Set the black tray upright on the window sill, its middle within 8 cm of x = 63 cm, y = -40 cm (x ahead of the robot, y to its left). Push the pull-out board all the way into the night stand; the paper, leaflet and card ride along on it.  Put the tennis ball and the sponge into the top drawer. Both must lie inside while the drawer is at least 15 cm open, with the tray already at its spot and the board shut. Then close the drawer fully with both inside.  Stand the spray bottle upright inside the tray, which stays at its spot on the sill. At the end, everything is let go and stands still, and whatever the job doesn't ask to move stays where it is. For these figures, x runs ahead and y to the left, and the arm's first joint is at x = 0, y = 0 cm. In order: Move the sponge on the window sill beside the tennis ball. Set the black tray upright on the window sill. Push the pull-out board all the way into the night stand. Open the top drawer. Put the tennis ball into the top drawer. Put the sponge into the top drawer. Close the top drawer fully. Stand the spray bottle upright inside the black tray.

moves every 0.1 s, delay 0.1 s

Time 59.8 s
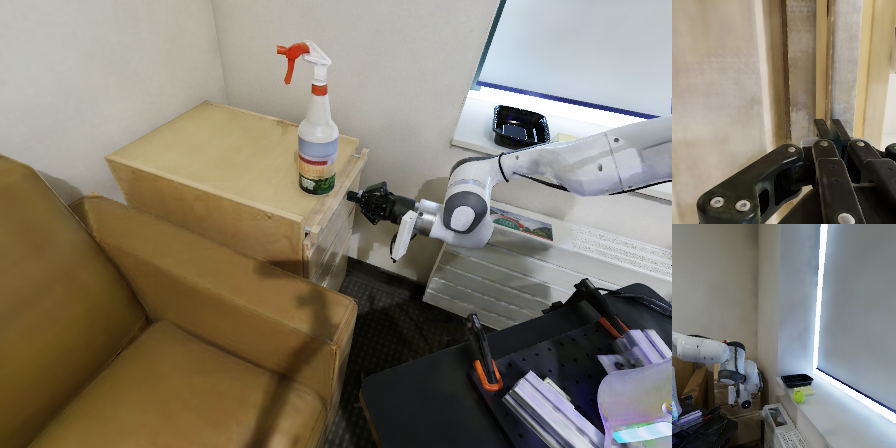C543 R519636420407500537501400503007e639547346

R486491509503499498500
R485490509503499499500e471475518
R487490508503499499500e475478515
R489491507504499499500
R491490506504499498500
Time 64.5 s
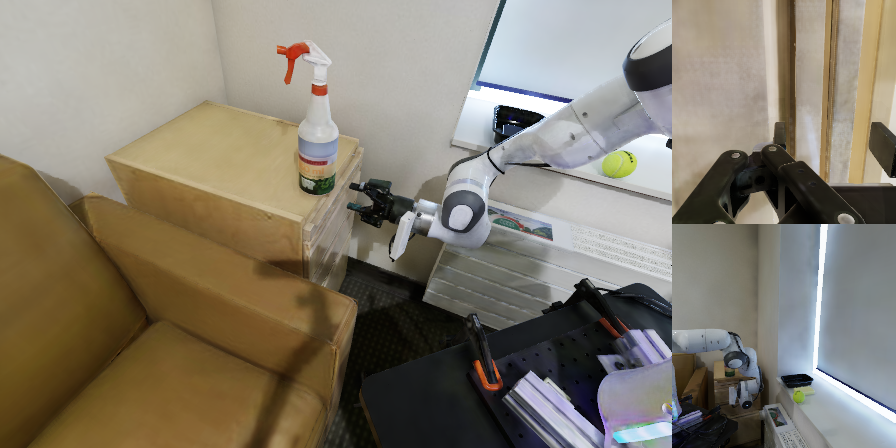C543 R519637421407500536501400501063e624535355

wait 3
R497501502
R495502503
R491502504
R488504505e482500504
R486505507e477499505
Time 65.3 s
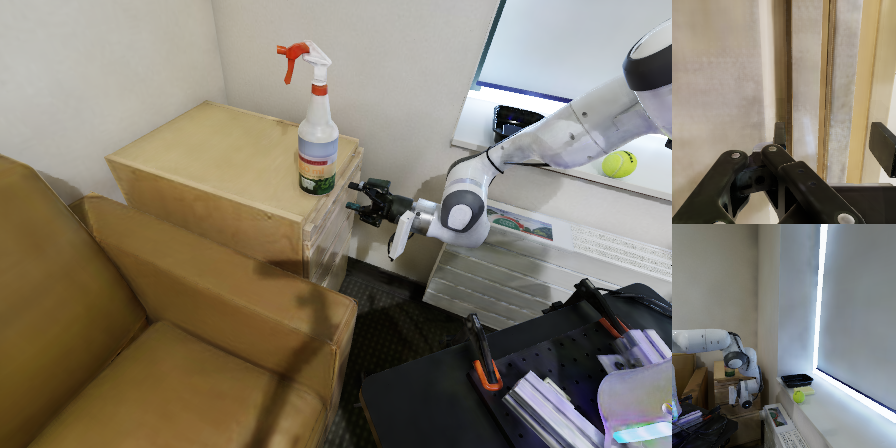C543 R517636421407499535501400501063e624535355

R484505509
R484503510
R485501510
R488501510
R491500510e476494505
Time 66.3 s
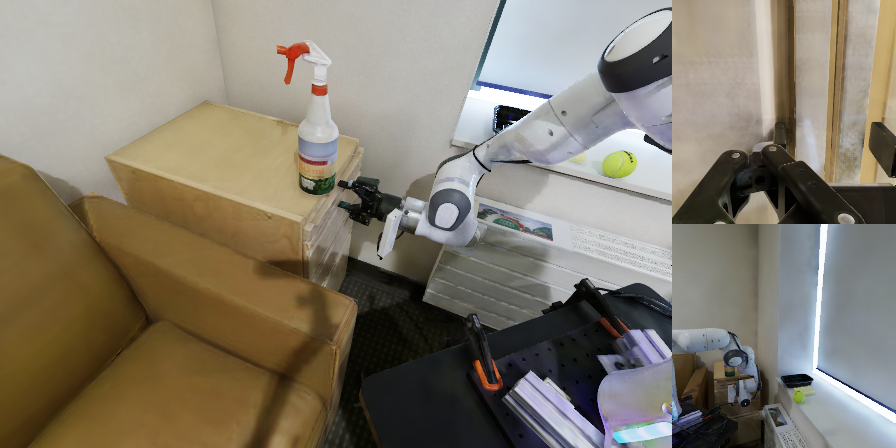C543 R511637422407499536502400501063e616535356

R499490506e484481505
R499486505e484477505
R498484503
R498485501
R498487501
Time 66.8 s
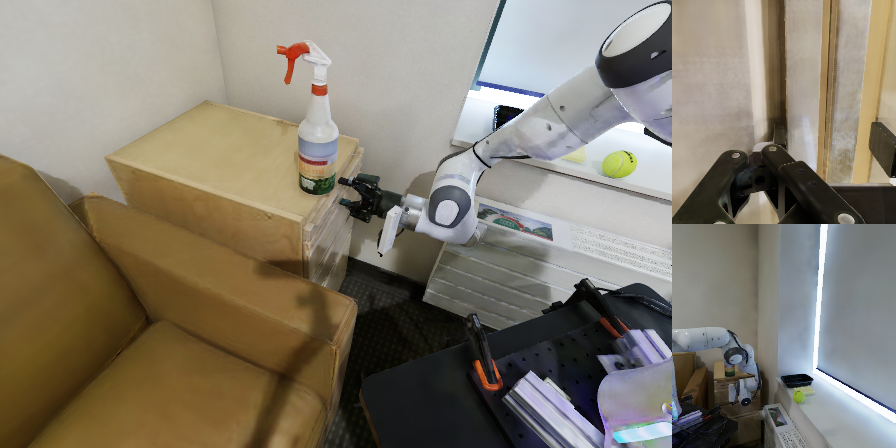C543 R511635424407499536501400501063e615533357

R498489500
R498489500
R498489500
R498489500
R498489500
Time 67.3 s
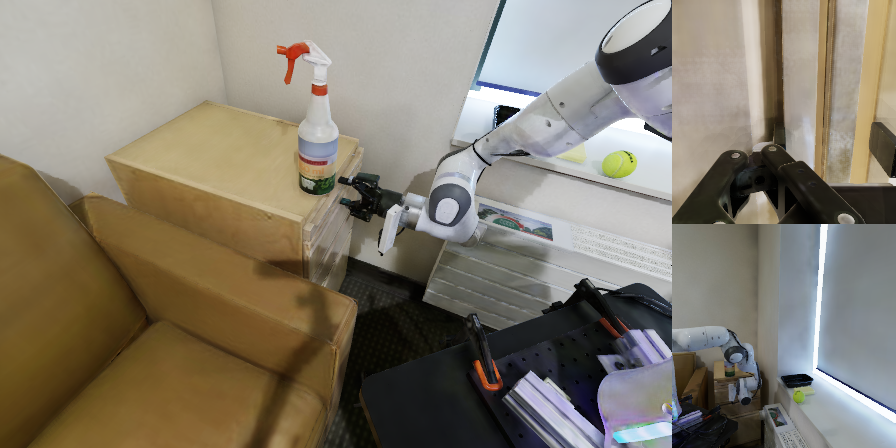C543 R511635424407500536500400501063e614532357

R498488500
R498488500
R499488500
R499488500501500503500
R498488500501500503500
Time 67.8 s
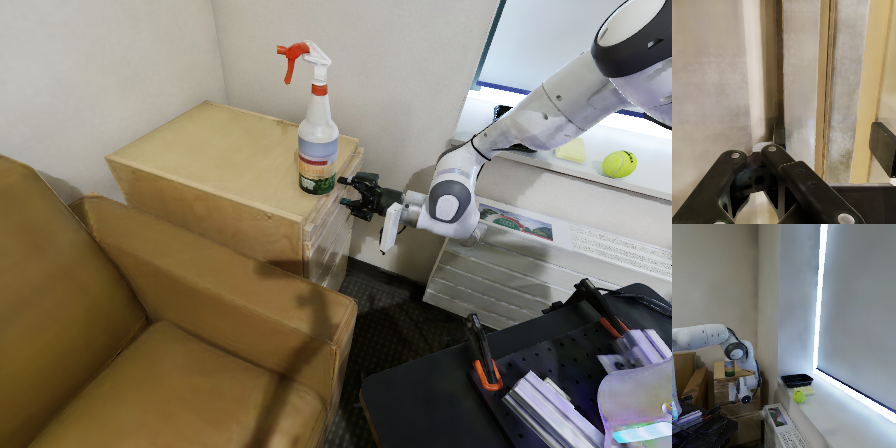C543 R511635424407503536497400502064e612529357

R498488501501500503500
R498488501501500503500
R501488499501500503500
R503488498501500503500
R507488497501500503500
R510488496501500503500
R513488494502499503500
R516488493502499503500
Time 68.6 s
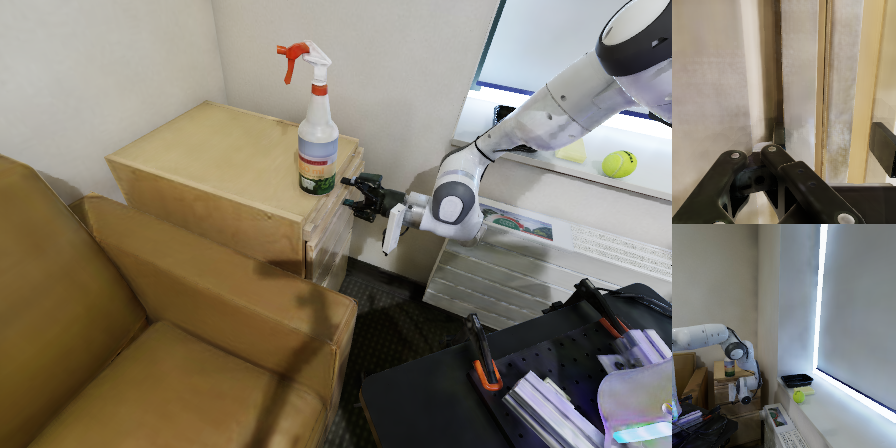C543 R513635423407503536498400503064e614528357

R522488491502499502500
R528488488503499502500e517485499
R532488486503499501500e519484498
R535488485503498501500
R535488485503498501500
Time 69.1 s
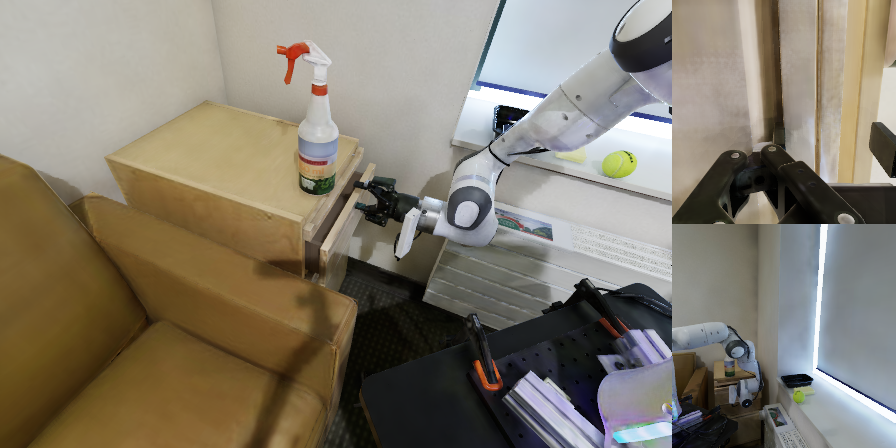C543 R522635420407502537499400504064e618526357

R535488485504498501500
R535488485504498501500
R534488485504499501500
R534488486504499501500
R534488486504498501500
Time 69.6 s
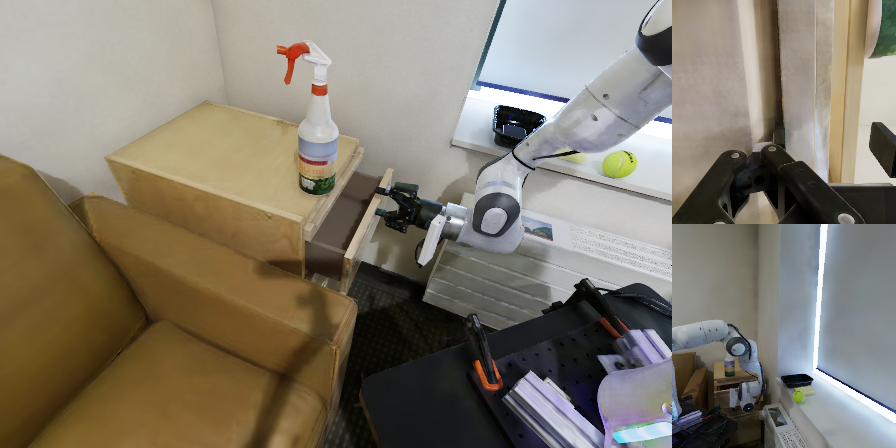C543 R536635415407503537499400504064e625522356

R534489486504498501500
R534489485504498501500
R534489486504498501500
R534489485504498501500
R535490485504498501500
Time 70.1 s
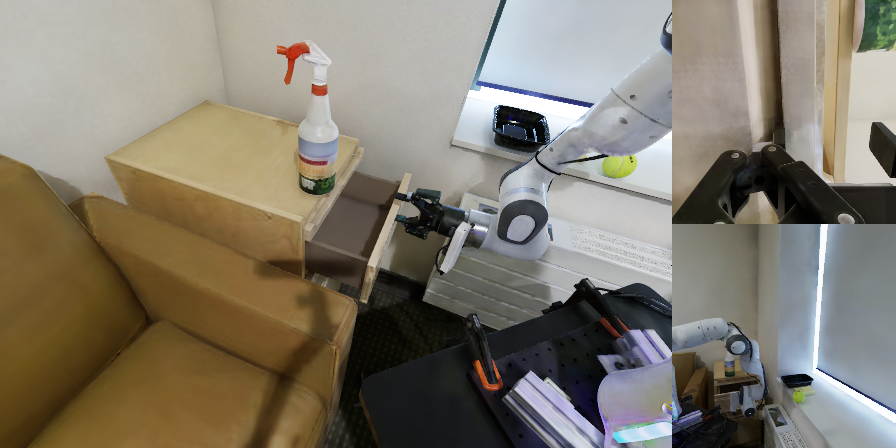C543 R548635410407503537499400504064e631520354

R535490485504498501500
R531490487504498501500
R528490488504498501500
R521493491504498502500
R516496493504498502500
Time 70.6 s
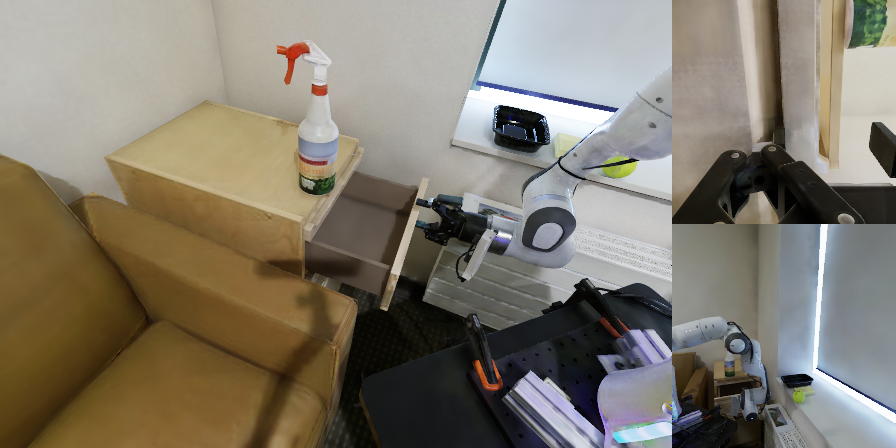C543 R560635405407503537499400504064e636518352

R509498495504498501520
R504500497504498501520
R502502498504498500516
R503507498503498499507
R504511497502498497500
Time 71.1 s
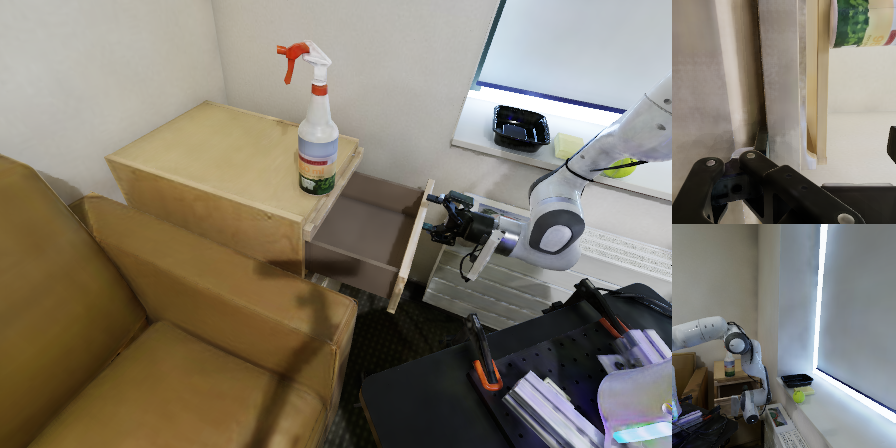C543 R562632404407499537503400502084e638518351

R504511497502498497500
R504511497502498497500
R504511497502498497500
R503511498502498497500
R502511498502499498500
R500511500
R499511501
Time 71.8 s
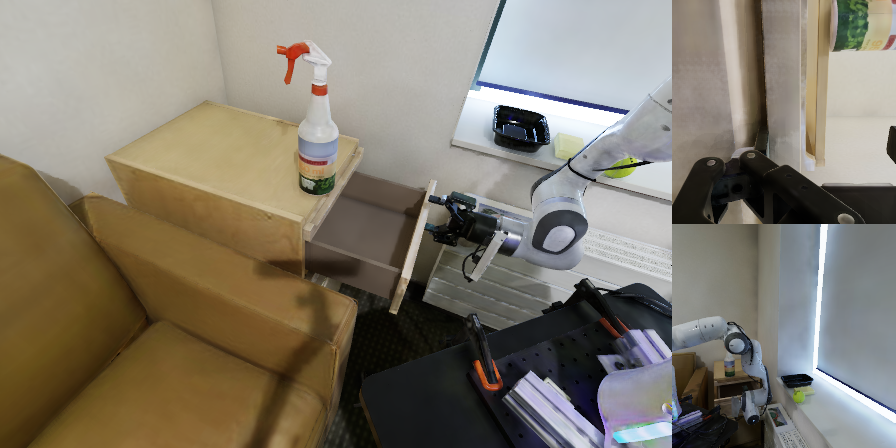C543 R563632403406499535502400500084e639518351

R498511501
R498511501
R498511502
R498511502
R499511502
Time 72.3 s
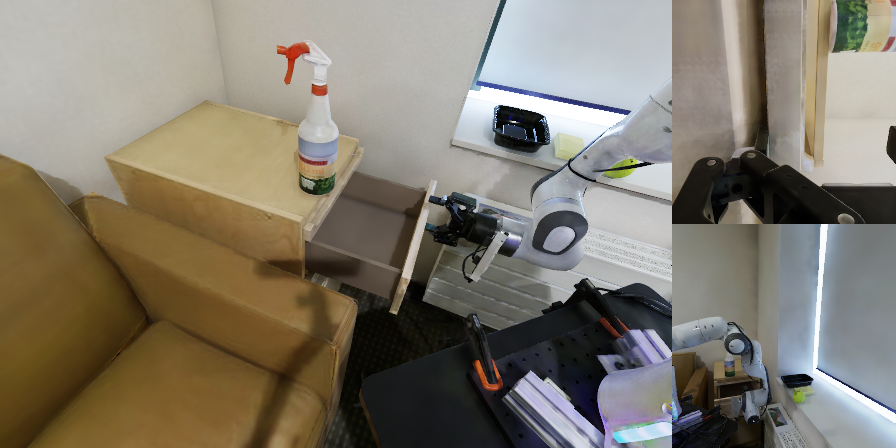C543 R563633403406498535502400500084e640518350

R499510502
R499509502
R499506501
R499504501
R500503501
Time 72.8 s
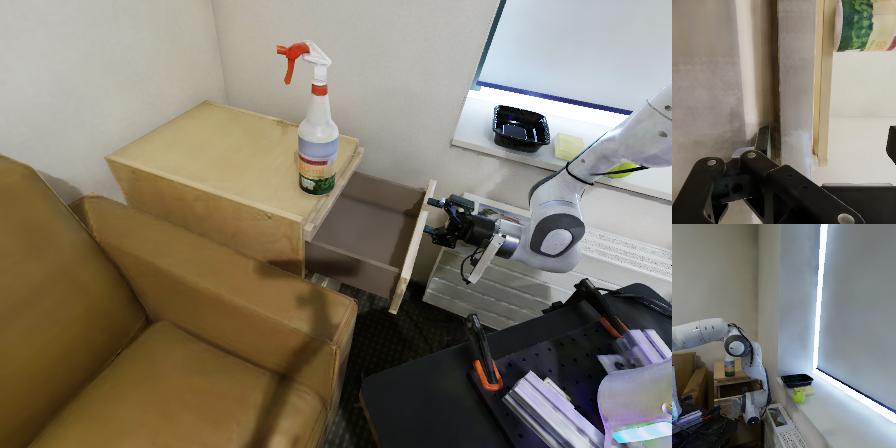C543 R563634404407498536502400500084e640520350

R502503500
R504502500
R504502500
R503502500
R503502500
R504502500
R503502500
R503502500
R503502500
R503502500
R503502500
R503502500
R503502499
R503501499
R503501499
R503501499
R502501498
R502501498
R501501498
R501501498
R512501494498500498500
R523500489498500497500
R539492487496500492500
R547478485494499489500
R546456489492499484500
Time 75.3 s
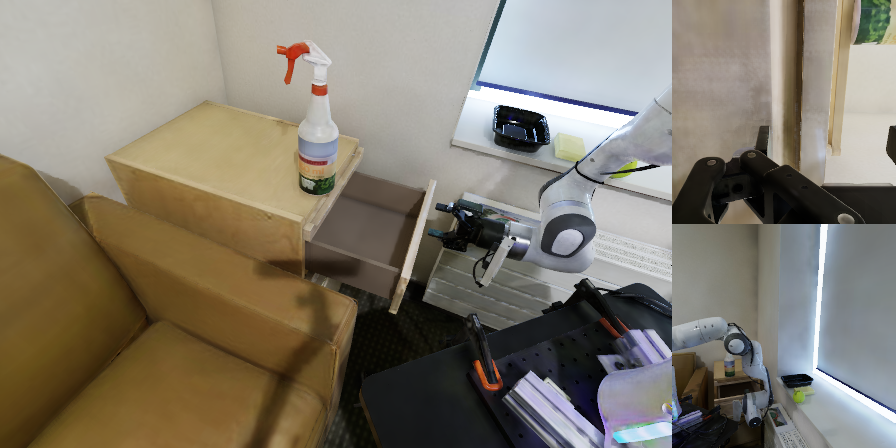C543 R572639403407507537493400502084e640516350

R544438494490498480500
R541427495488498477500
R538424493486498475500
R538426489486498474500
R538430486485498474500
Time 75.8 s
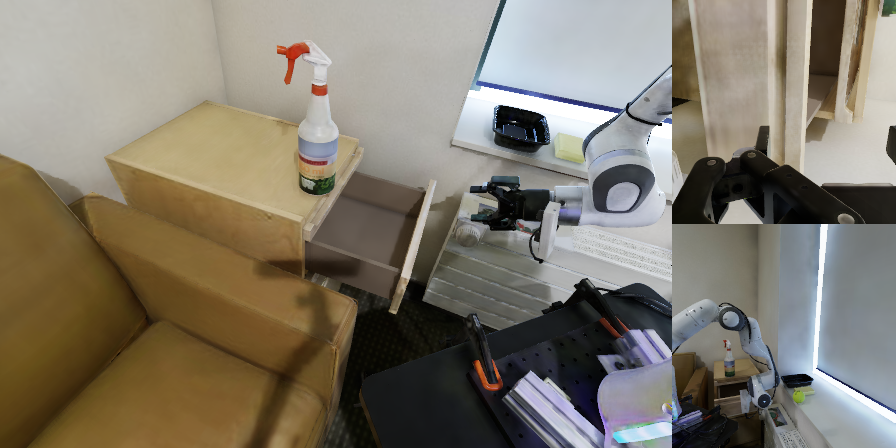C543 R594625407415538536463408512084e636489344

R544434484485498474500
R549438484485499475500
R556443484486500476500
R559449484487501477500
R562455484487501479500
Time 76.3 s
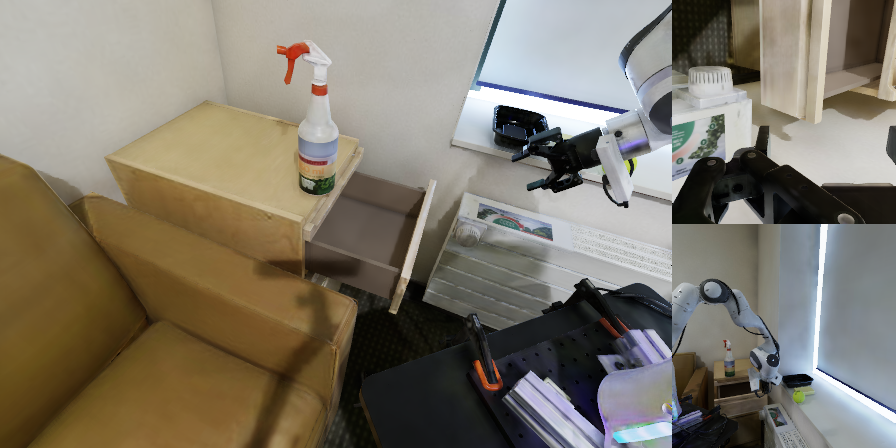C543 R617604409436572527432431524084e624463330

R563461484487501481500
R564465485487500482500
R566468489488500482500
R567472495488501482500
R568475499489501482500
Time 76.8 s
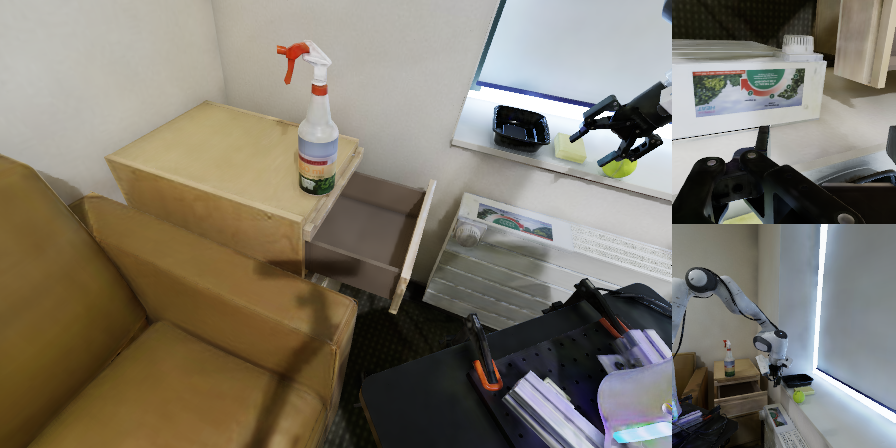C543 R647589408462591518415458531084e620454320

R568485508490501482500
R569493516492502481500
R563505522493502483500
R557517525494502485500
R543523521494501489500
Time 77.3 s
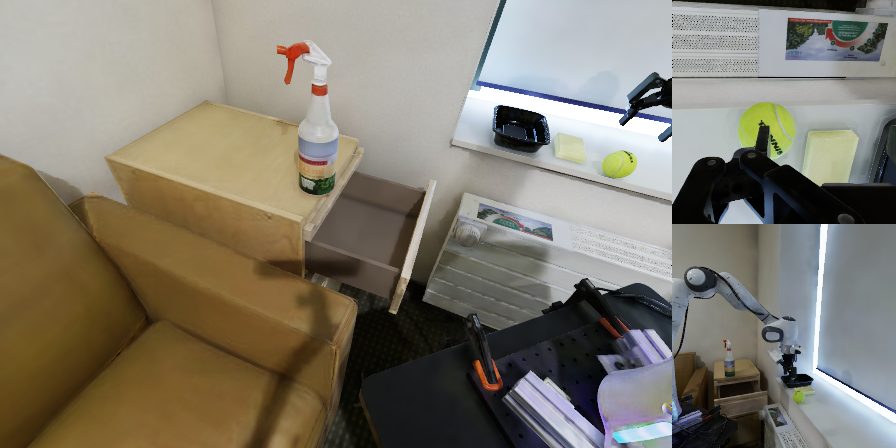C543 R674579414487598515408483534084e621455321

R533525516494501492500
R519522508494501496500
R510518501494501499500
R503514496494501501500
R501512493494501502500
